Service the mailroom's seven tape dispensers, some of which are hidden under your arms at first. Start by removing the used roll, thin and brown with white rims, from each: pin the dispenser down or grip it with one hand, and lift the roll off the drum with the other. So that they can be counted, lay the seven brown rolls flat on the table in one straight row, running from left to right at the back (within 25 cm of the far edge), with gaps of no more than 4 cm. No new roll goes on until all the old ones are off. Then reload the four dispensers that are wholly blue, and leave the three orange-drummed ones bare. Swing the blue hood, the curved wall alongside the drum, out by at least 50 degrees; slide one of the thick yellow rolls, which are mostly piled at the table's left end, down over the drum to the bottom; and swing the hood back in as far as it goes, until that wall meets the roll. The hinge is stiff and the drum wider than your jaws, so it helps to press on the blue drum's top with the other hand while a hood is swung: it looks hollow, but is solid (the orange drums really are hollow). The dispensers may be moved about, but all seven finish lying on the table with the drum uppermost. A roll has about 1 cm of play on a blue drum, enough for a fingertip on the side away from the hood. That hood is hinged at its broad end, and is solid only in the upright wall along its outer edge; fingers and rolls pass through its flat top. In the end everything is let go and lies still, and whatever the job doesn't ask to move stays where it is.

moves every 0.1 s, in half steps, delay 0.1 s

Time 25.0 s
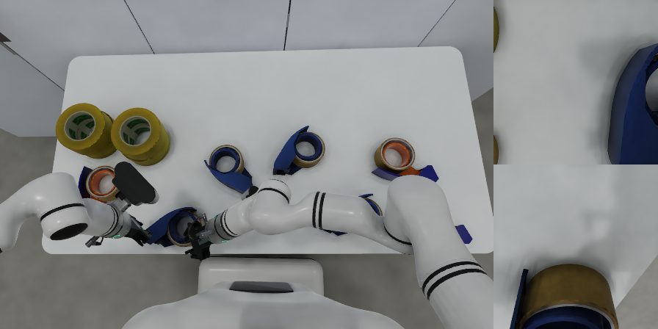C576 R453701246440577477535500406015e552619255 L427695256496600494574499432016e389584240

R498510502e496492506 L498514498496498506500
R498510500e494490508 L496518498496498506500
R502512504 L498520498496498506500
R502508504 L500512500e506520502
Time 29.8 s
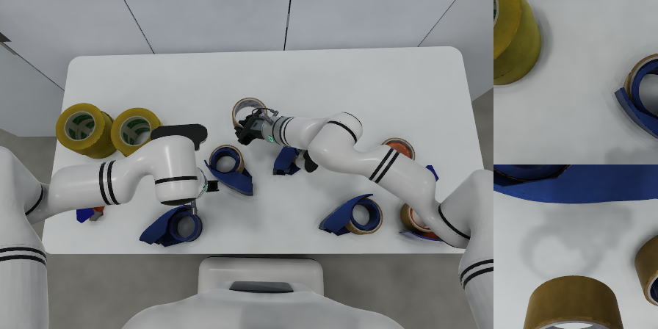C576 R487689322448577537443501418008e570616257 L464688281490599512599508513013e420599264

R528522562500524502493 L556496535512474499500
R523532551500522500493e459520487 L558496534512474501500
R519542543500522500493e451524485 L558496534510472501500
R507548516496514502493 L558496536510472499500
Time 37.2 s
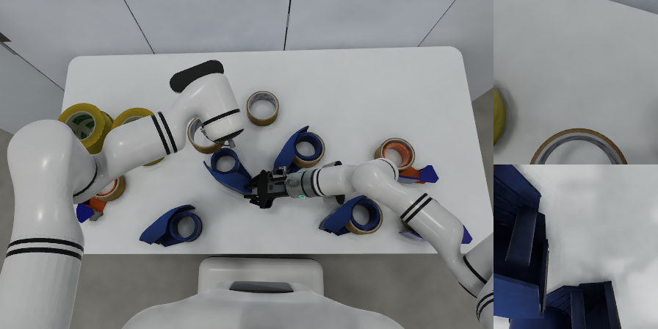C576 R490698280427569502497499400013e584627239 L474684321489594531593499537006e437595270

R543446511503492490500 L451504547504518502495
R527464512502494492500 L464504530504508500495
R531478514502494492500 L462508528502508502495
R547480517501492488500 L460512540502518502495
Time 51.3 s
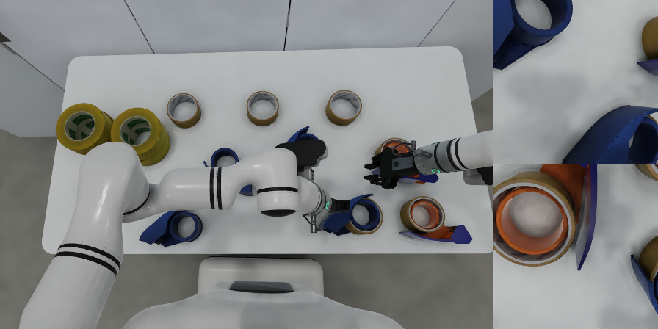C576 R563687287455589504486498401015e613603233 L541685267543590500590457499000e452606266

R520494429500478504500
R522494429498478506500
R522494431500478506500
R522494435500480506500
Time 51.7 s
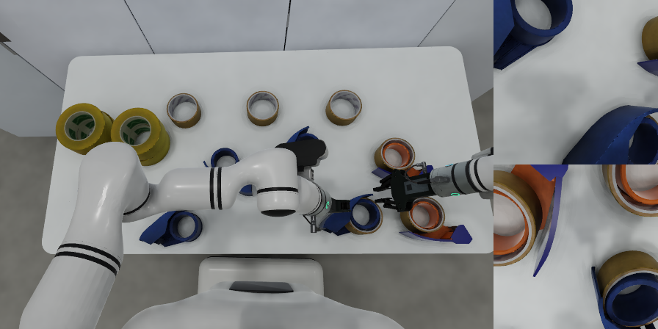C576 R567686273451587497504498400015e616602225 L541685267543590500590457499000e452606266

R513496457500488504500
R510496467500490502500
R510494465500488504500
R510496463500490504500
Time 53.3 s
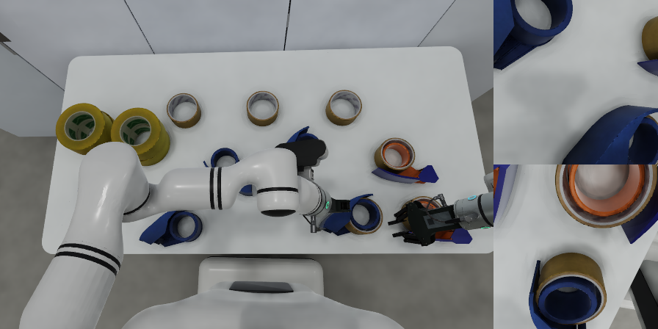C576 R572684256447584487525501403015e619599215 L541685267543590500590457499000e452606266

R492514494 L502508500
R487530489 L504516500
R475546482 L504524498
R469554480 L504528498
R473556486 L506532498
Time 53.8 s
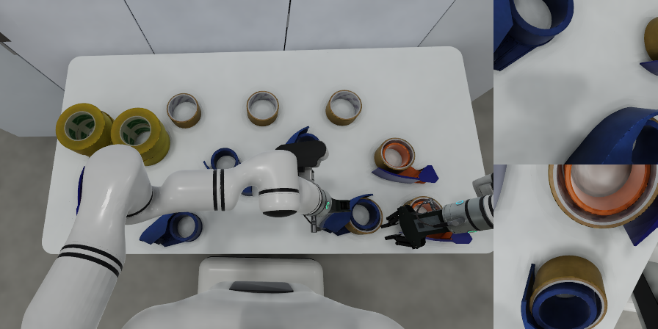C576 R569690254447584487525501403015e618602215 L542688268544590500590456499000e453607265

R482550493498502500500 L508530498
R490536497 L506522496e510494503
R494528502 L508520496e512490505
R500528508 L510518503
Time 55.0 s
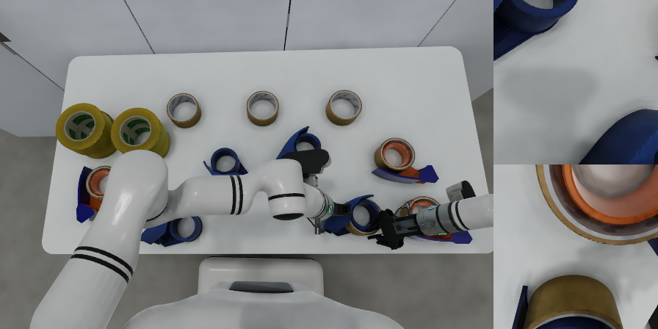C576 R565704254447584487524500403006e613611217 L546698267544590500590456499000e458608264

R500502498500500498495 L490510499
L492508500
L492506500
R502502498 L492506500e500492504
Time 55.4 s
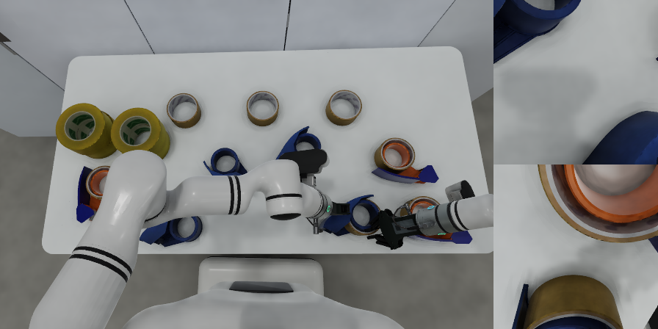C576 R565704254447584487524500403006e613611217 L545699267544590500590456499000e457608264

L494506500e502492504
L492506500
L492506500
L494506500
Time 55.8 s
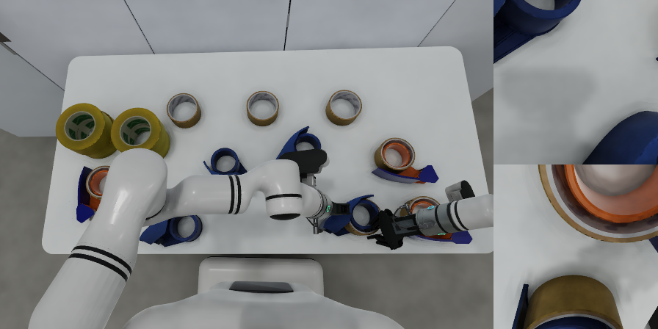C576 R565704254448584487524500403006e614610216 L545699267545590500590455499000e457607264

L494506500
L494506500
L494506500
L494506500
L494506500
L494506500
L494506500
R502484500 L494506500
R502468502 L494506500
R496444504 L492506500
R492426507 L492506500
R494442508 L494506500
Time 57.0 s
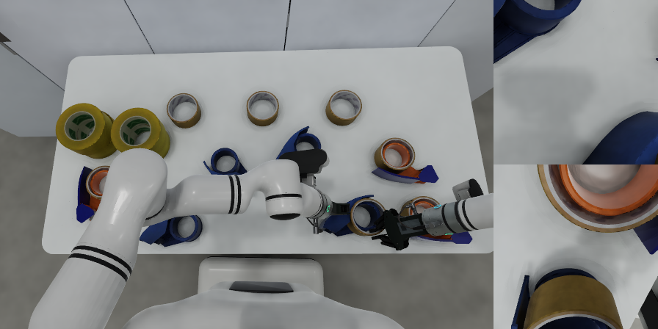C576 R566697253449585487524499403006e616607216 L545699267545590500589455499000e458607264

R496450526502510504495 L494506500e504486506
R497446544500524504495 L492506500e504484508
R498460538502518502495 L492506500
R499474550506518502495 L492506498
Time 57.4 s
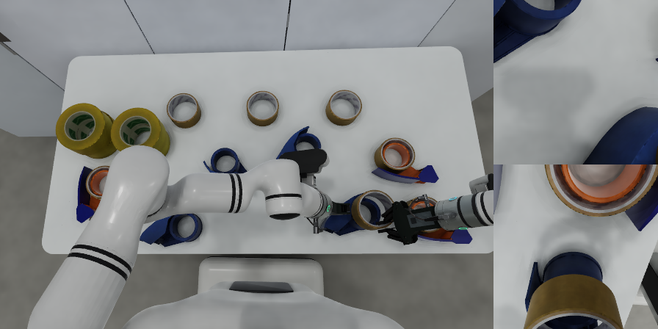C576 R566688258447585491515498401006e618602215 L546699267545589500589455499000e458605265

R500478566504526502495 L494506498
R505482578502530502495 L494506498
R503486578502528502495 L494506498
R503488578504530502495 L494506498
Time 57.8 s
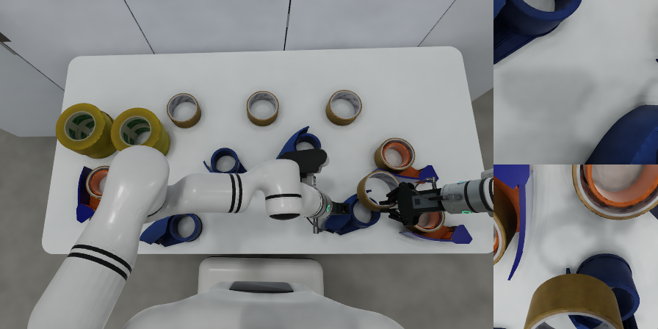C576 R568685270447585501496499400006e618601217 L545699267545589500589455499000e458605265

R503490578504530502495 L494506498e504486506
R503494576502530502495 L494506498e504486506
R503494578502528502495 L490506499
R503496576502528502495 L490506501
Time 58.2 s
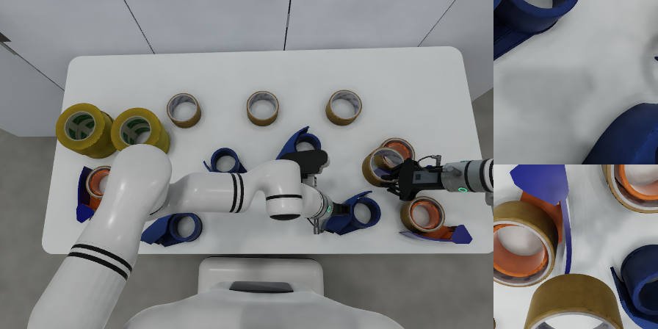C576 R570684285449585513474500403006e617602222 L546699267545589500589455499000e459604265

R503498576502530502495 L490506501
R501500574502530502495 L492506500
R503500576504528502495 L492506500
R503502576504528502495 L492506500
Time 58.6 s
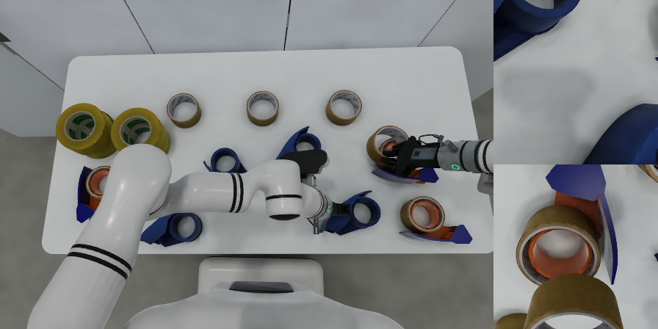C576 R572685300453585525453500411006e615603227 L546699267545589500589455499000e459604265

R503502574502530502495 L492506500
R501504574502528504495 L492506500
R501506574502528502495 L492506500
R504510572500530502495 L492506500
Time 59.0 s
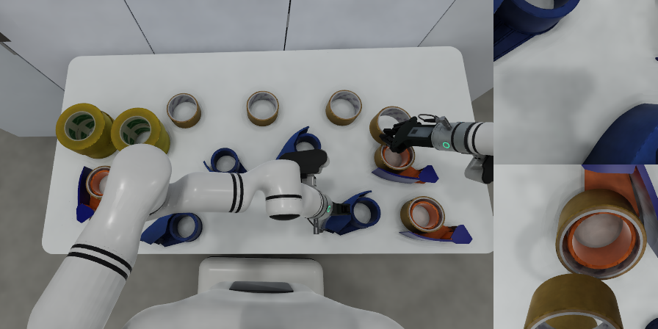C576 R575687314460585535435501424006e611605233 L546699267545589500589455499000e459604265

R500510572502528502495 L492506500
R502516572502528502495 L492506500
R502520570502528502495 L492506500
R500528558502528502495 L492500500
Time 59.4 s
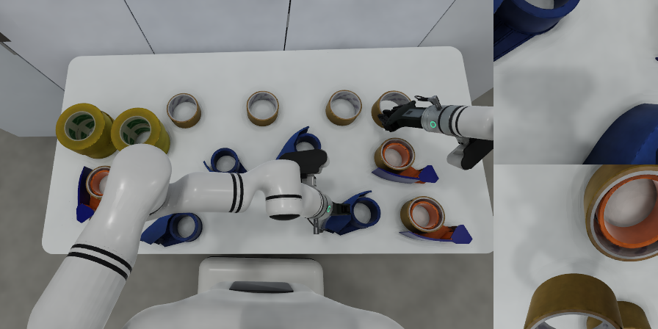C576 R577691328468584543420501439006e605607241 L546699267545589500589455499000e459604265

R499532544502524502495 L492496500
R496526528500516502495 L494494500
R495522514500508502495 L500490500
R494524506 L504486500
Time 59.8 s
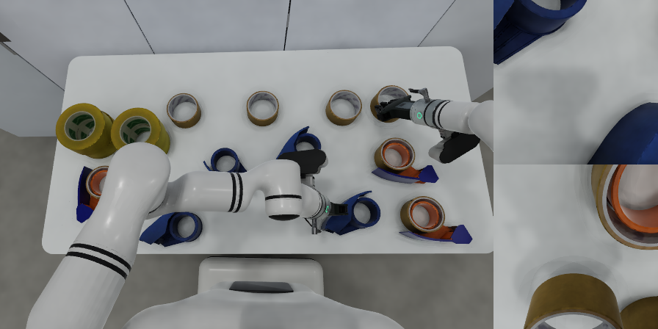C576 R578697336475584547413501451006e599610246 L544699267543590500590457499000e458603266

R494524504 L506484502
R492510506 L506486502
R492504506 L506488500
R492506506 L506486498
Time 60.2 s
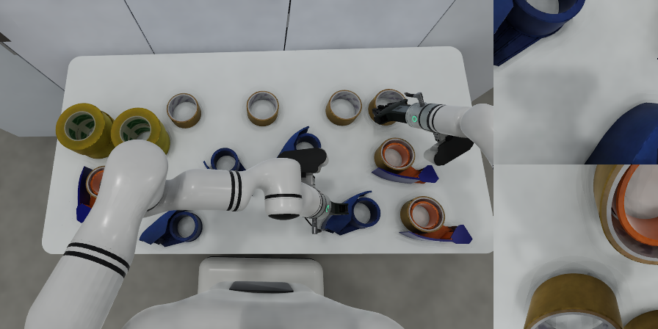C576 R578702336475585547412501452006e597612247 L544697267543590500590457499000e458602266

R492510506 L506484500
R492508507 L506486500
R494502506502500504514 L506486500
R494500504502500504510 L506482500
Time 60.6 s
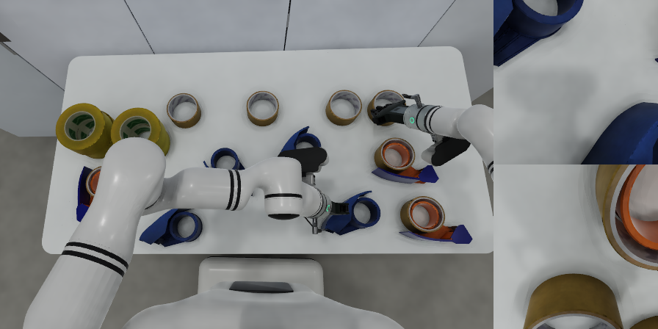C576 R578704336475584548413502451007e595613247 L544696267543590500590457499000e458601267

R494498502500502504507 L506486500
R492496502 L506490500
R494496504 L506494498e504486504
R494496504 L506494500
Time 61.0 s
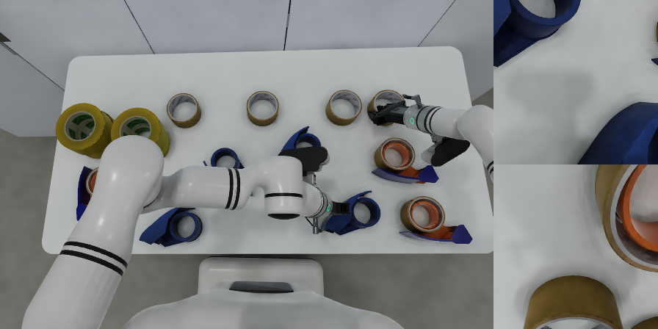C576 R578705336475584548412501452015e595613247 L544694267543590500590457499000e458600267

R494496502 L506494500
R494498502 L506494500
L504496500
hold
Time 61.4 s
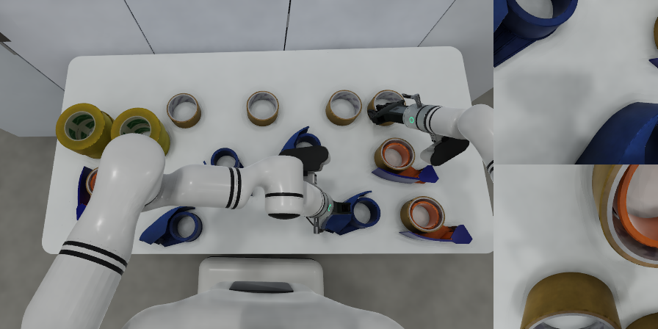C576 R577704336474584548412500452015e595613247 L544694267543590500590457499000e458599268

hold
hold
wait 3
R500476498
R500452498500498498500
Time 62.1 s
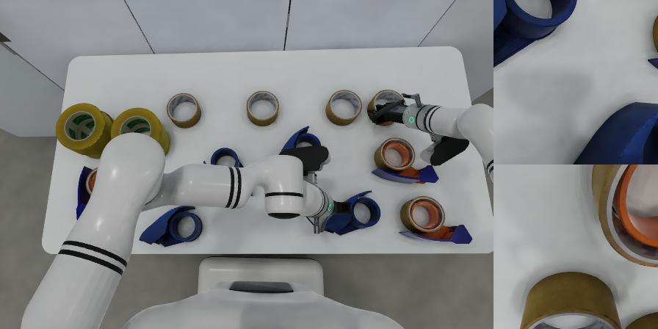C576 R577703336474584548412499452015e595612247 L544693267543590500590457499000e458599268

R509442485497482490500
R510444469493470488500
R517456455493466488500
R519466447493466488500
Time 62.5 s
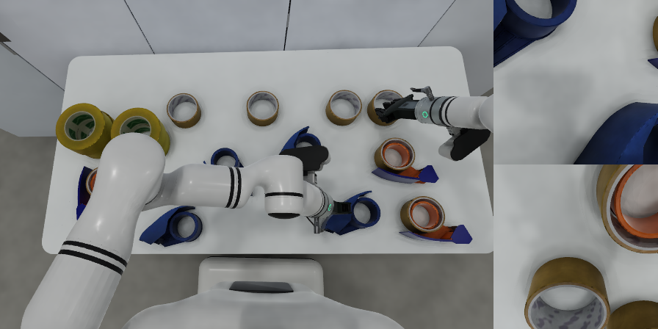C576 R578693332472587541420503441015e602606246 L544693267543590500590457499000e458599268

R524478437491470485500
R524482435491470485500
R524488431491466487500
R524488433491468487500
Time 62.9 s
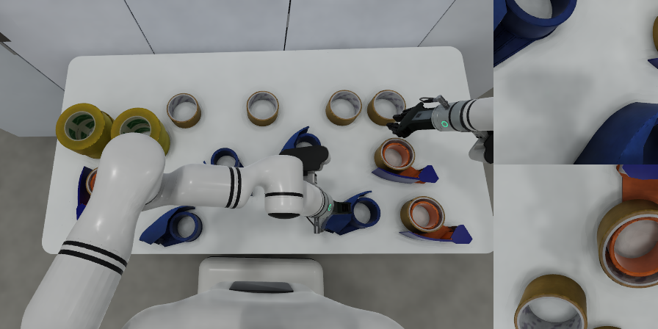C576 R582688319472592529437505423015e607601243 L544693267543590500590457499000e458598268

R524490433491470487500
R522490433491468485500
R526492431491468485500
R524492435491468487500
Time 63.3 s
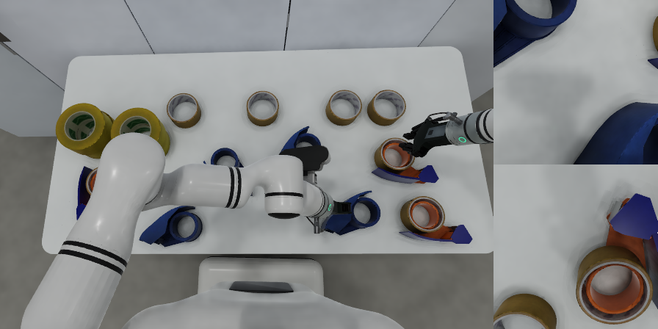C576 R586686306476596517457505410015e612596240 L544693267543590500590457499000e458598268

R517496459494482492500
R512494467496486494500
R512494465494482494500
R514494465494484494500
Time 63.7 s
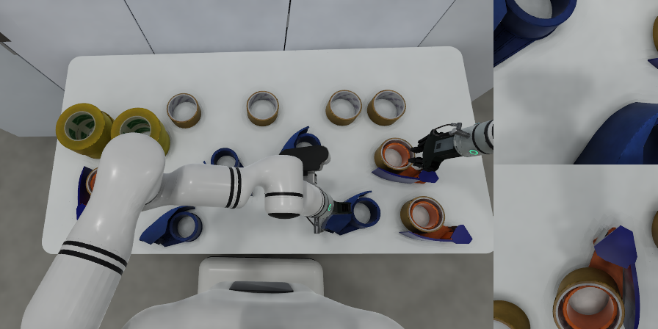C576 R590684297479597510471503404015e614593237 L544693267543590500590457499000e458598268

R510494473496488494500
R507498482498492496500
R507498486498492496500
R509498485498492496500
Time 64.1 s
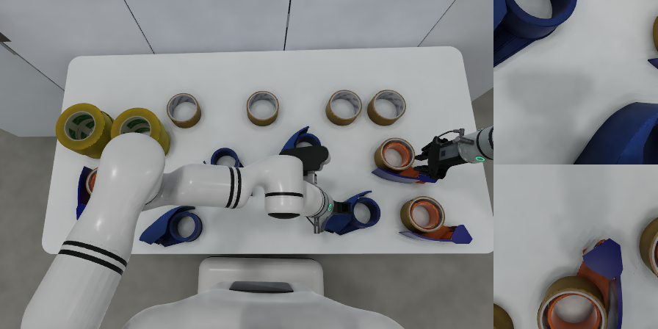C576 R591683293482598506479502402015e615591236 L544693267543590500590457499000e458598268

R509498483498492496500
R509498483496494496500
R507496484496494496500
R507496486498492496500
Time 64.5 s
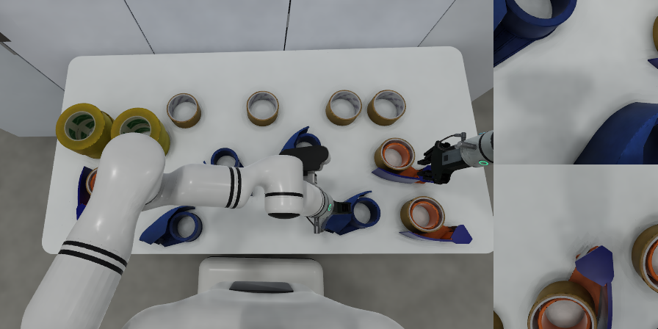C576 R592683289484599503483500401015e616590235 L544693267543590500590457499000e458598268

R504498492
R504500496
R504502498
R504502498
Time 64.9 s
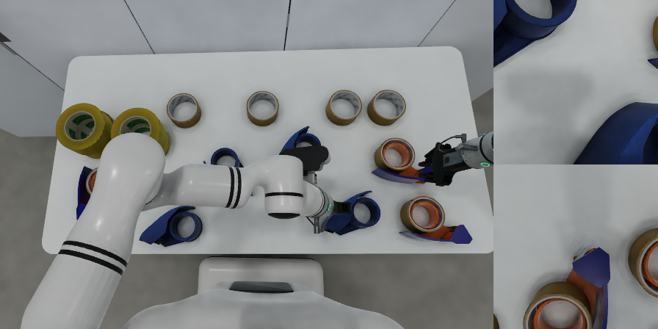C576 R592682288485599502486500401015e616590235 L544693267543590500590457499000e458598268

R504502498
R504502498
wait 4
R502512500
R502526500
R504544498
R506554498
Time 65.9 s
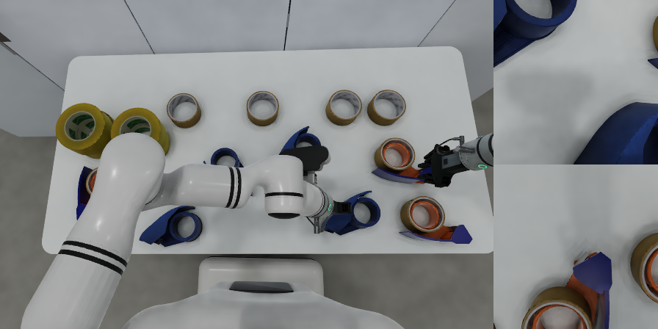C576 R593686288485599502487500401015e615592235 L544693267543590500590457499000e458598268

R506554496
R502548498
R502538500
R500530500
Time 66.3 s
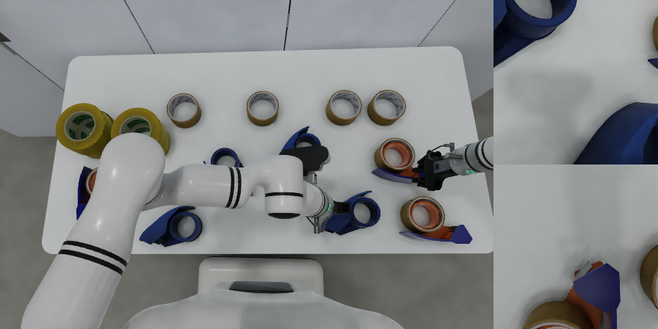C576 R594696288485599502487500401015e613597236 L544693267543590500590457499000e458598268

R500524500
R500520498
R500516498
R500516500
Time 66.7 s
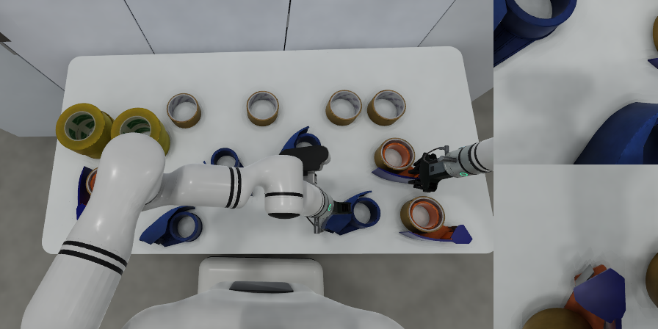C576 R594701288485599502486500401015e612600236 L544693267543590500590457499000e458598268

R500516500
R500516500
R498512502
R498508500500500500485
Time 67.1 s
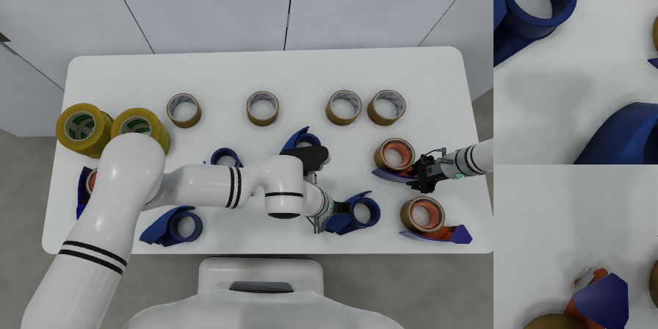C576 R595704288485599502486500401015e611602236 L544693267543590500590457499000e458598268

R500504502500500500485
R500502502500500500494
hold
hold
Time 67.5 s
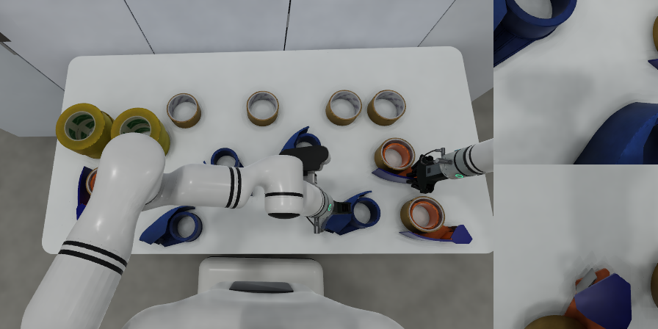C576 R595704288485599502486500401006e611602237 L544693267543590500590457499000e458598268

hold
R498480500 L494490500504504500515
R498460500 L488480501506510500515
R488444499500488502496 L480470505510514503512
R474442496500476502496 L476466507512514505500
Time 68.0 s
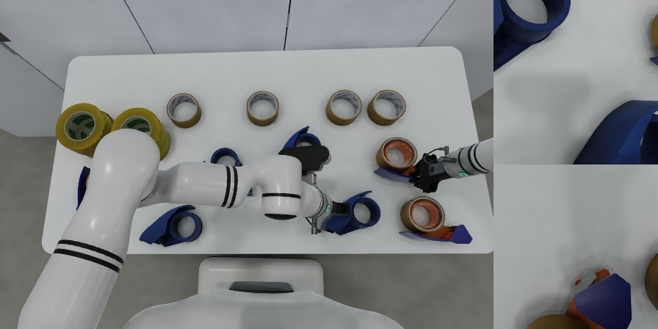C576 R595699287485599502488500401006e612599236 L543691267543590500590457494013e457596269

R456448495502470500496 L476462505512516505500
R446456493502468500496 L474462506514516503500
R439468488500468500496 L473462508514516503500
R439476488500468500496 L470466506512518505500
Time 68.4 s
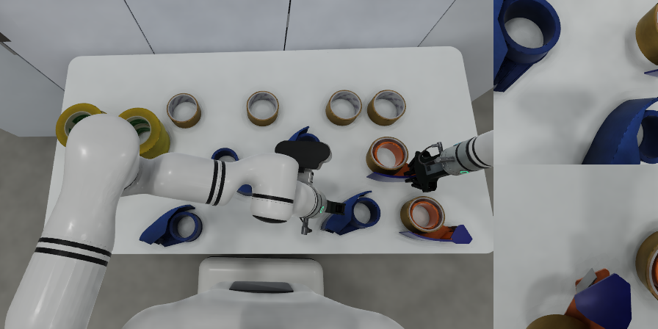C576 R586690286485599499508500400006e613595237 L538683268541591504590460480014e453589271

R435482488500468500496 L469468508512518505500
R435486486500468500496 L469466508514516503500
R431488486500468502496 L468468506514516503500
R433490486500468502496 L464472506512516505500
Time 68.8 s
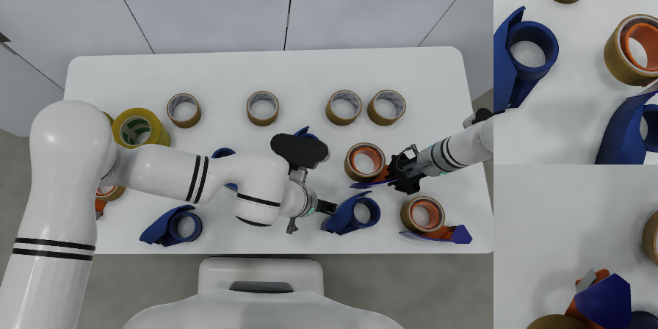C576 R573687283486599496530500405006e611594242 L531677269539592507587465466014e449583273

R433494486500468500496 L461476510512516505500
R433498484500468500496 L459480510512516505500e464486500
R431500484498468500496 L457486509514516505500e462492500
R433502484498468500496 L457488509512514503500
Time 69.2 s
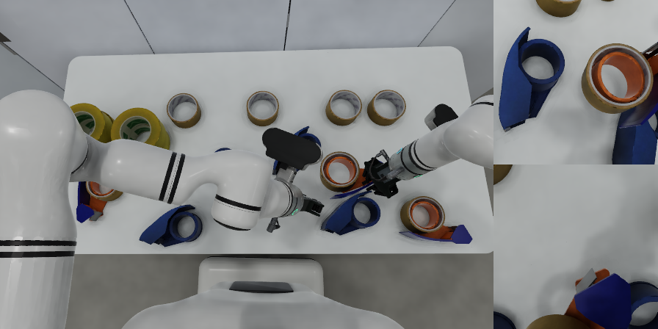C576 R560686280487599492550500414006e606595248 L524672271537592510584472453014e443578273

R433504486500468502496 L455496507512516503500
R435508486500468500496 L453502509512516505500
R435512486500470500496 L454508505512516505500
R435514484500470500496 L457512507512514503500
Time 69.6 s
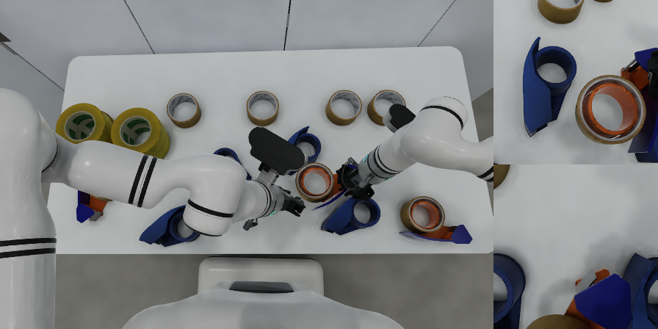C576 R546687278489599490568500427006e598598254 L515672273536592515578478441014e436576272

R439520486500470500496 L458520505512516503500
R439526486500468500496 L460522506512516505500e458530491
R451538489500470500496 L462526504510516505500e459538489
R460544492500472500496 L468528502510514503500
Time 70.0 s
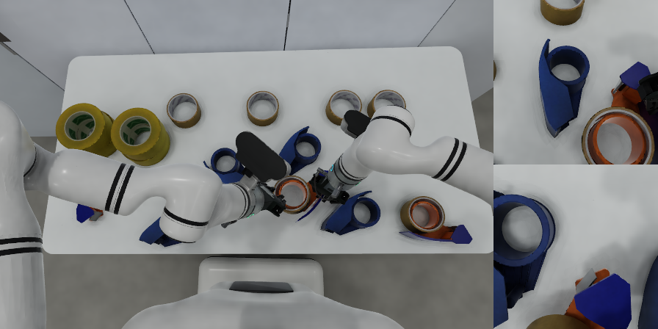C576 R534692275491599488583500445006e588602259 L507675274536591519570487430014e429579271

R480530495498484500496 L478518499506508502500
R490526497498492500496 L478520499506508502500
R496530502500496500496 L478524503508512502500e471536486
R494524500 L478522499504508502500e471538484
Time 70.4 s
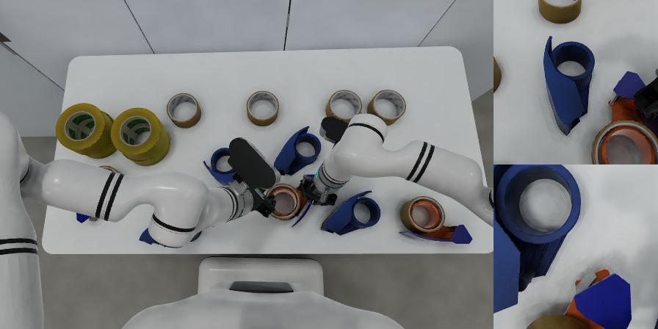C576 R530699274493599486589500455006e582605261 L502679275536591522565493424014e424583269

R498518498 L488516497504506500500
R498516500 L490516499506508500500
R500514500 L488518497504508502500
R500510500 L490512497
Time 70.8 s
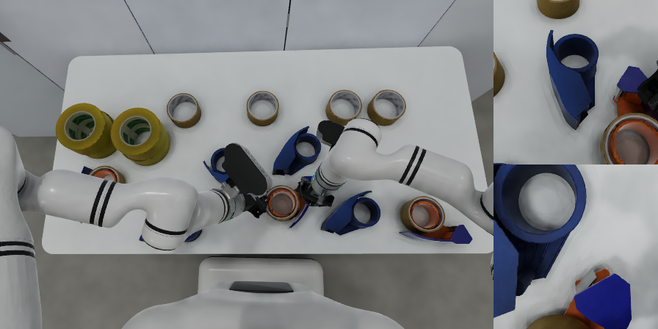C576 R530703274493599486589500455006e581607260 L499683276536590523560496420014e419588267

R500506500500500500514 L492510500502504500500e483532485
R498502500500498500512 L490512501504504502500e479538481
R498500500500500500509 L492514500502502500500
L494512500504504500500
